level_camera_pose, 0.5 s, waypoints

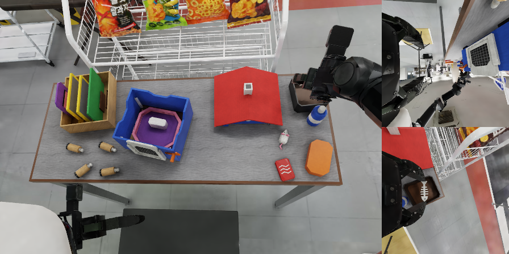R 286 770 432, 17 88 44, 94 -1 -35, 71. L -215 762 46, 98 13 18, 15 -99 -8, 93. Camera 839, -11 92 37, 99 12 0
R572693358517588544594499465071 L446690262598513518515401492093

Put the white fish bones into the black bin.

R571698357517589543593500464036
